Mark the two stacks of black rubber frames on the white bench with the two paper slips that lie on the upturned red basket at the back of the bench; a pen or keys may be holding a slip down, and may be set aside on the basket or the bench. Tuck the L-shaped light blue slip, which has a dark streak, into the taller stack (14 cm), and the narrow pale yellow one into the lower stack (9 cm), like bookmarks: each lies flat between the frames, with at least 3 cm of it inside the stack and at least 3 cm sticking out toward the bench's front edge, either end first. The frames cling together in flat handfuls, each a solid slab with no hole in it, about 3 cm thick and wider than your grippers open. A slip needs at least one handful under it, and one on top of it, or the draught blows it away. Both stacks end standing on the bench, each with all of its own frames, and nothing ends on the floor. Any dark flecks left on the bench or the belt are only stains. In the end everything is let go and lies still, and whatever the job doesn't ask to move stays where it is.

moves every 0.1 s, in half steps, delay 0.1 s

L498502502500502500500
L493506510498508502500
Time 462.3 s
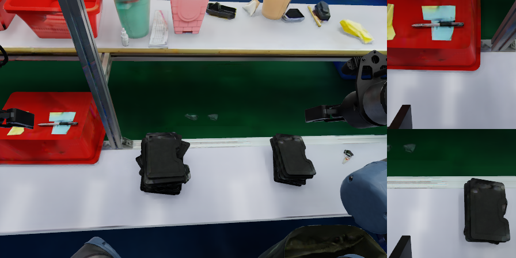C554 R589618346497586551600499507088 L405626336498589545600498508088

L484512521494518506500
L473518534491528507500
L467524546489536509500
L462534555487544511500
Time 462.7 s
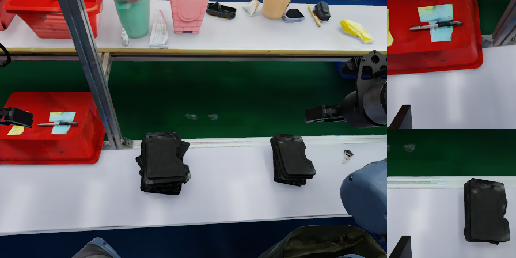C554 R589618346497586551600499507088 L402629341501591542600501495088

L461544563487552513500
L459556571485558513500
L460568579485562511500
L462580585485566511500
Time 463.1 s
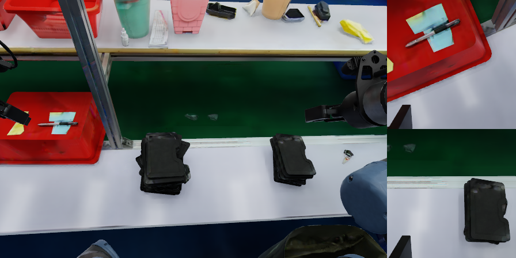C554 R589618346497586551600499507088 L395637352506594532592507462088

L466590586485568509500
L472598586485568509500
L478606587487568507500
L484610583490568505500
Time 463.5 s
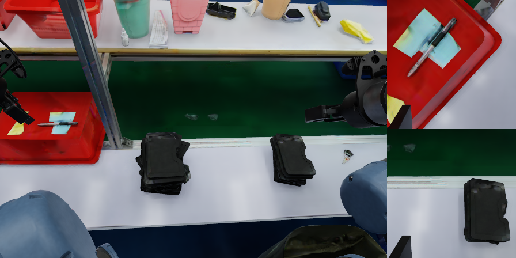C554 R589618346497586551600499507088 L389654368512597519568506427088

L490612575490566503500
L497610568490560503500
L500606560490554501500
L502594550492548501500
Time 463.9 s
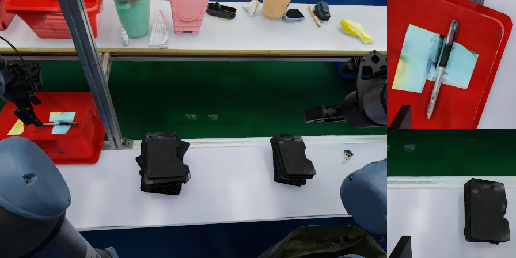C554 R589618346497586551600499507088 L387675381515599507533502406088

L503578540494540500500
L506560529496530500500
L503536518498518500500
L501516508498508500500
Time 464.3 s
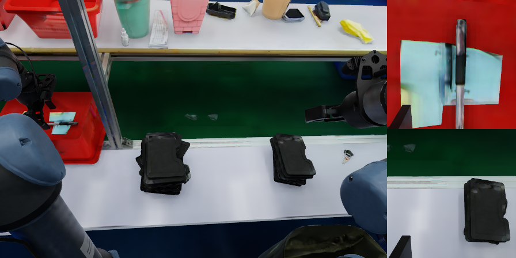C554 R589618346497586551600499507088 L388688388516599499510498401088

L500504504
hold
hold
hold
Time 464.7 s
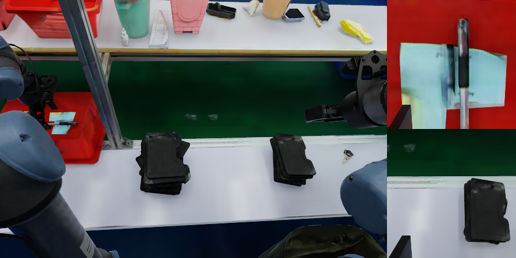C554 R589618346497586551600499507088 L388690389516599498508497400088

R500500500500500500460 L500502502500500500460
R500500500500500500460 L500504500500500500460
R500500500500500500460 L502504500502498500460
R500500500500500500471 L502506500502498500461
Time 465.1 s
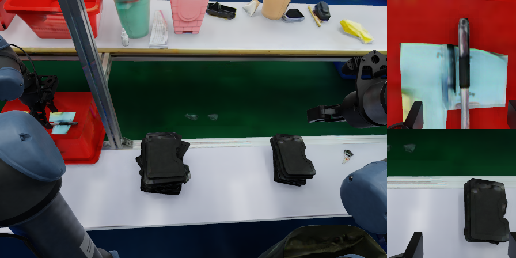C554 R589618346497586551600499507063 L388690389516599499508497400064

R500500500500500500488 L502506500500498500477
R500500500500500500495 L500502500500500500486
L502504498
L502506498
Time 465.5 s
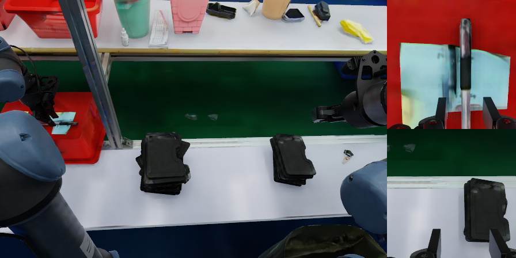C554 R589618346497586551600499507042 L388691389516599499509498400033

L502506498
L502506498
L502506498
L502508498
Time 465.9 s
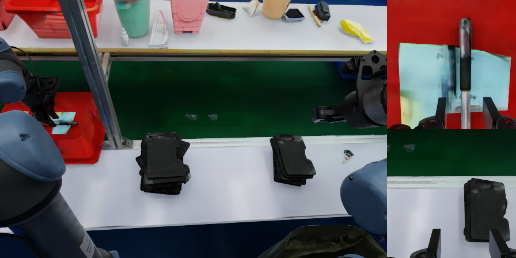C554 R589618346497586551600499507042 L388692389516599499509498400033

L502508500
L502508500
L502506500
L502506498
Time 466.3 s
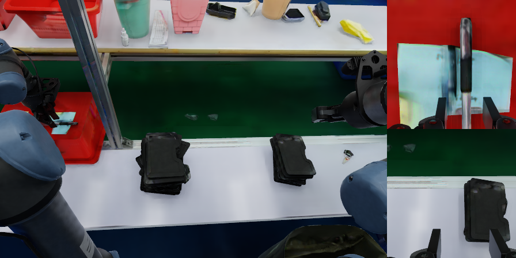C554 R589619346497586551600499507042 L388693389516599499509498400033

L502508498
L502508498
L502508500
L502508498
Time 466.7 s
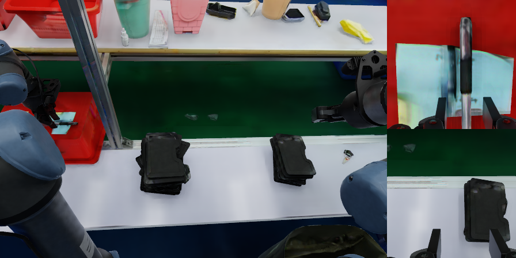C554 R589619346497586551600499507042 L388694389516599499509498400033

L502508498
L502508498
L500506500
L500508500
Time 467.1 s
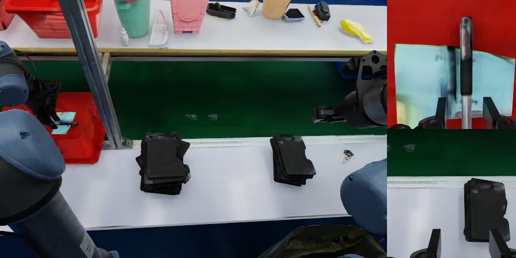C554 R589619346497586551600499507042 L388695389516599499509498400033

L500500500
hold
hold
hold
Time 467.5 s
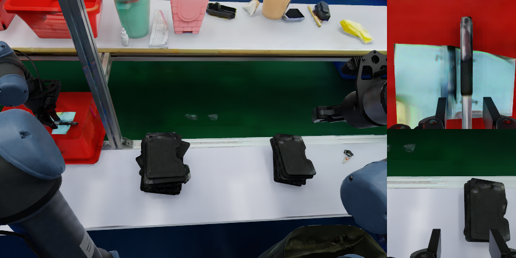C554 R589619346497586551600499507042 L388695389516599499509498400033

L500498500500500500468
L500496500500498500468
L500486500500498500469
L500478498500500500485
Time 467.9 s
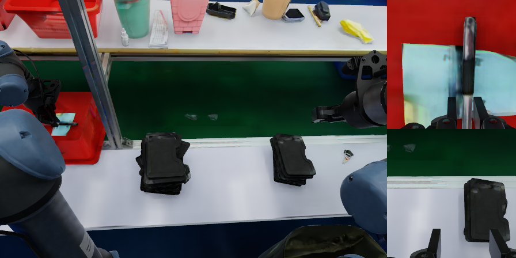C554 R589619346497586551600499507042 L388694389516599499509498400017

L494478500500484502492
L488484499500468502492
L482492499500454502492
L482494497502454500492
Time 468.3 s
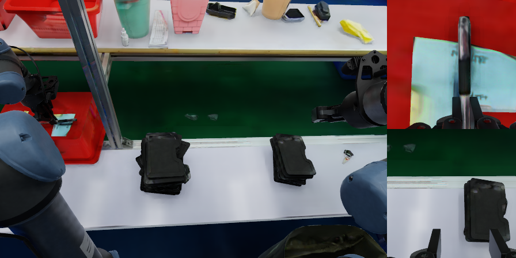C554 R589619346497586551600499507042 L387692389515599500521497402009

L482494499502454502492
L482492499500456502492
L482492499500456502492
L482494497500456500492
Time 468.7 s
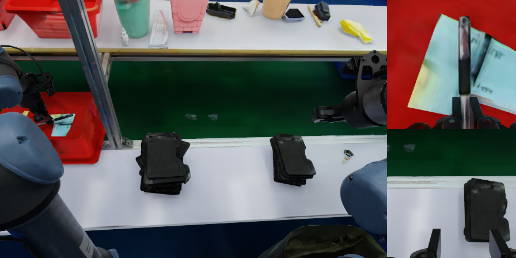C554 R589619346497586551600499507042 L384691389514599505548497412009

L482494497502454500492
L484494499500454502492
L484492499500454502492
L484494499500456502492
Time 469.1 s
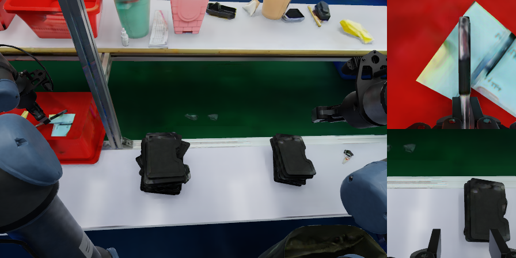C554 R589619346497586551600499507042 L381690388511599508571498430009

L484494497502456500492
L484496497502458502492
L488496497500470502492
L490496499500474502492
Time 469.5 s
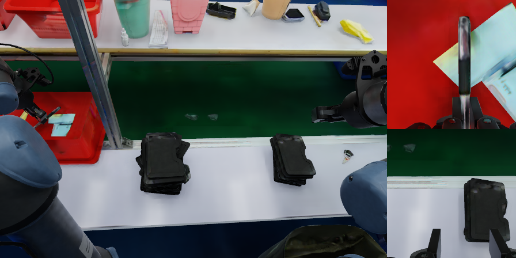C554 R589619346497586551600499507042 L379690388508599511587498452009

L490496499500474500492
L490496499502470500492
L490496497500472502492
L490496499500474502492
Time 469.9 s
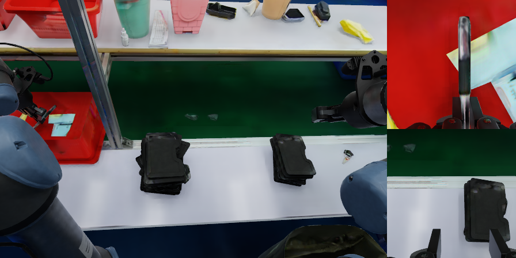C554 R589619346497586551600499507042 L377690388506599512594498467009

L490496499500476502492
L492496501502480500492
L492496499500482500492
L492496499500482500492
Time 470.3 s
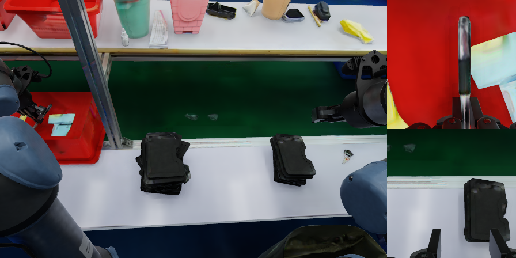C554 R589619346497586551600499507042 L376689388504599513598499481009

L494496500500482502492
L494498500502482502492
L494500498500482502492
L496498500500488500492
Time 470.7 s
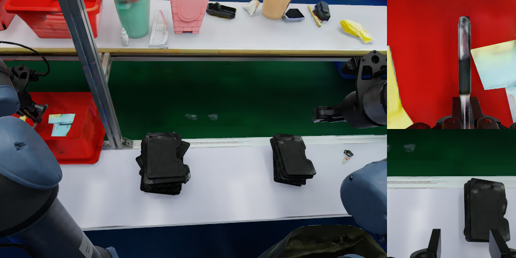C554 R589619346497586551600499507042 L375689388502599513600500492009

L494496500500488500492
L496498502502486500492
L494500500500482500492
L492500497500482502492
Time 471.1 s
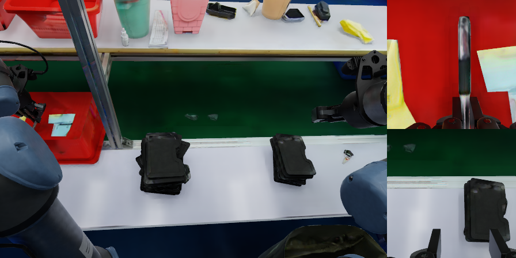C554 R589619346497586551600499507042 L374689388500599513600499501009

L492498497500482500492
L496498500500488500492
hold
hold
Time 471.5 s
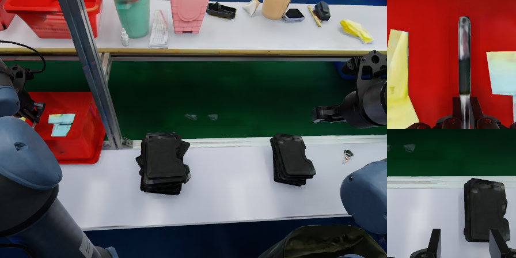C554 R589619346497586551600499507042 L373689388499599513599500510009

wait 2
L498510502
L498522504502500502492
L498528504
L500526500
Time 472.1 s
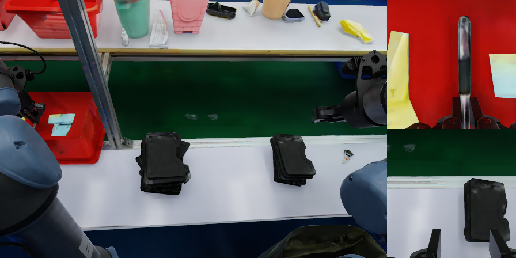C554 R589619346497586551600499507042 L373690388499599513599500510009

L500518498
L500514498
L500508498500502500520
L500506498500502500520
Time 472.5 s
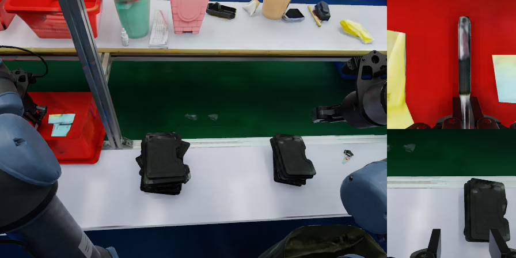C554 R589619346497586551600499507042 L372694388498599514599500510009

L500504498500500500520
L500502500500500500510
hold
hold
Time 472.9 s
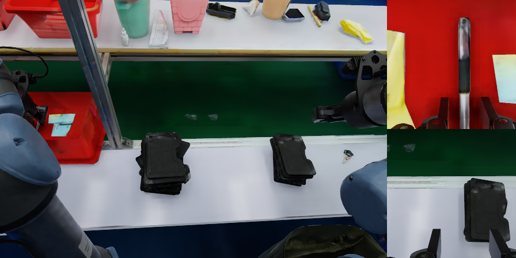C554 R589619346497586551600499507042 L373694388498599514600501510029

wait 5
L500486500
L500470500
L512456495494498500522
L523452492490496499522
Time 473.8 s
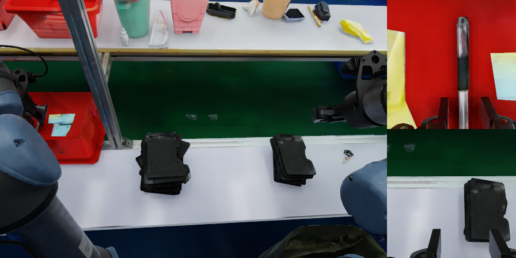C554 R589619346497586551600499507042 L373692388498599513600500510029

L531456490486494499539
L531458490486496499526
L521472493492498499518
L508484499498498500509
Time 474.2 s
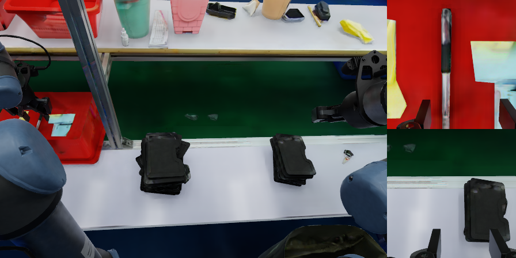C554 R589619346497586551600499507042 L378685386499600505599500512064

L500494502
L500496500
L500496500
L500496500
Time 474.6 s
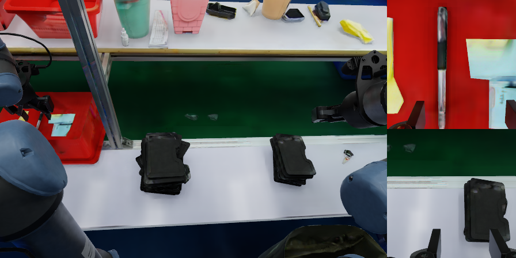C554 R589619346497586551600499507042 L378684386499600504599500513069

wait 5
L533522490496500500500
L595560469488498497500
L620576457484496497500
L578548470490498499500
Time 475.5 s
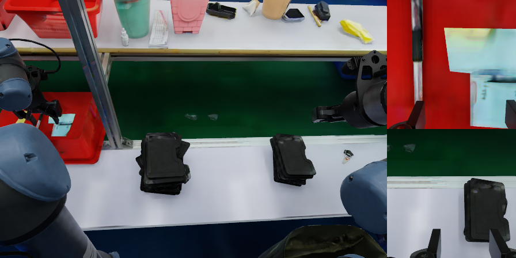C554 R589619346497586551600499507042 L388690383500600500599500514069

L523514490
hold
hold
hold
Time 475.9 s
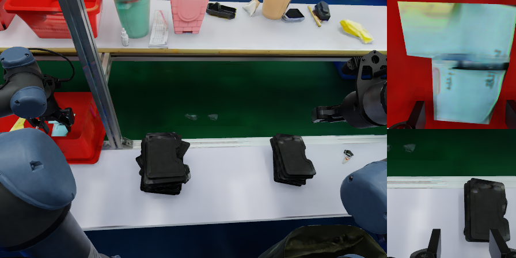C554 R589619346497586551600499507042 L394694380500600498599500515069

L502504500
L502504500
L500506500
L500508498
L500508498
L500508498
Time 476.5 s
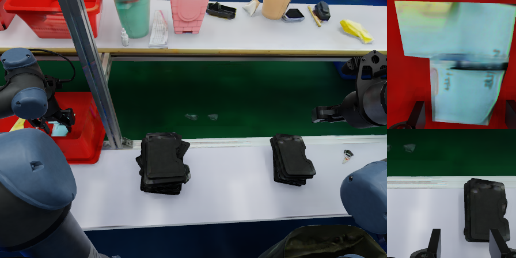C554 R589619346497586551600499507042 L394695380500600498599500515069

L500506500
L500506500
L500508500
L500508500
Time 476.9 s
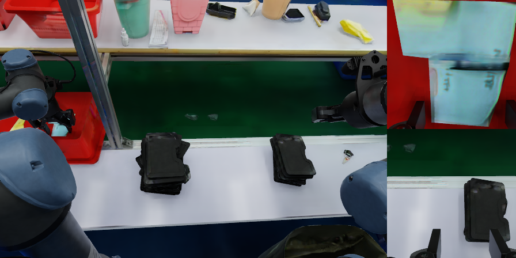C554 R589619346497586551600499507042 L394695380500600498599500515069

L500508500
L500508500
L500508500
L500506500
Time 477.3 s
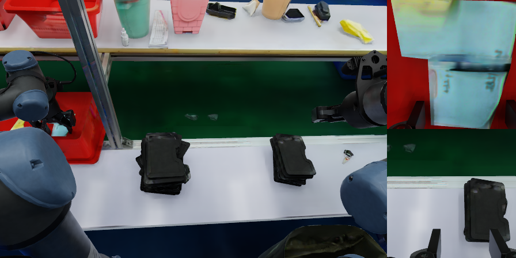C554 R589619346497586551600499507042 L394696380500600498599500515069

L500506500
L500508500
L500508500
L500500500
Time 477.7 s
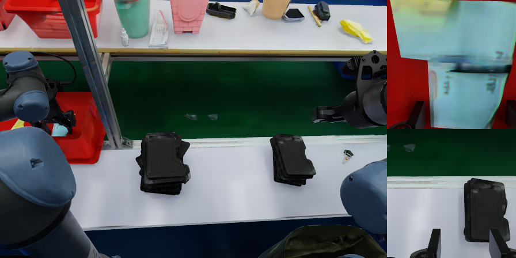C554 R589619346497586551600499507042 L394697380500600498599500515069

hold
hold
L500498500
L498496500
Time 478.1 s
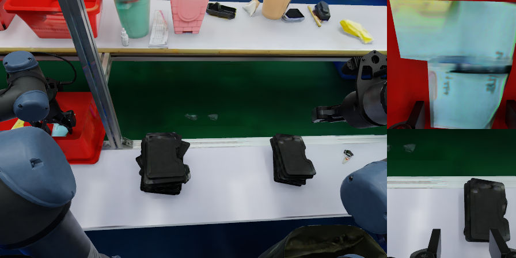C554 R589619346497586551600499507042 L394697380500600498599500515069

L498494500
L498494502
L498492502502500500460
L498492502502500500460
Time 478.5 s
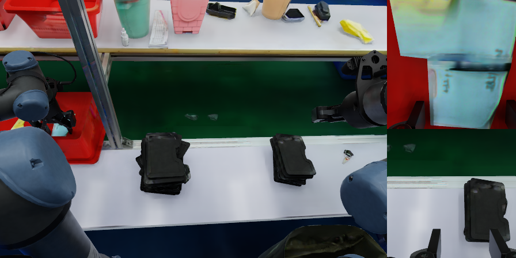C554 R589619346497586551600499507042 L394696380500600497599500514068

L508466473502510500460
L518442443500520500460
L528420420500528500460
L528418420500528500460
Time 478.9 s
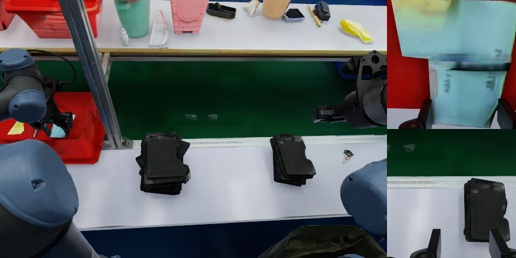C554 R589619346497586551600499507042 L396691375500600498600500509057

L528418420500528500490
L528418420500528500490
L530418420500528500490
L530418418500528500490
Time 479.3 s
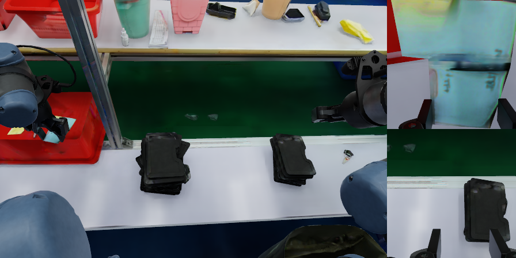C554 R589619346497586551600499507042 L402675359500600498599500488057

L518448449500518500490
L506480478500508500490
hold
hold
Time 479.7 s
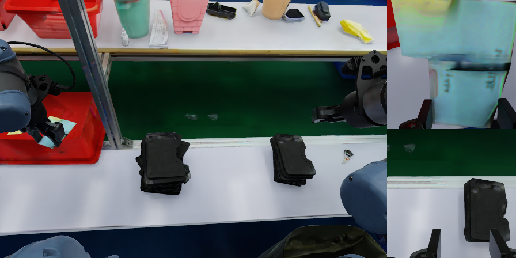C554 R589619346497586551600499507042 L406666351499600498597500478057

hold
L504504498500498500490
L524512496500494500490
L553524490500488500490
L582536482502484500490
L602546471502480500490
L617554461502478500490
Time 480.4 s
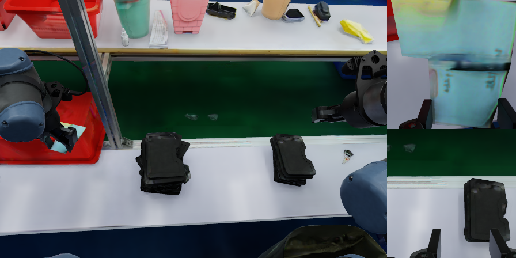C554 R589619346497586551600499507042 L416671348499600498599500485057

L626558451502474500490
L627564439502474500490
L621564431502472500490
L612564424502474500490
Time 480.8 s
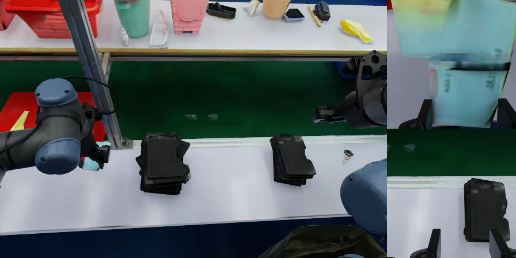C554 R589619346497586551600499507042 L438683339499600499600501501057

L600560423502476500490
L586554426500478498490
L569544435500482498490
L550534448500486498490
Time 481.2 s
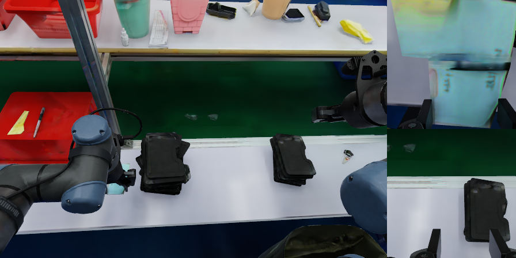C554 R589619346497586551600499507042 L456694325500600499599500517057

L531520466502492500490
L513508485
L504500496
hold
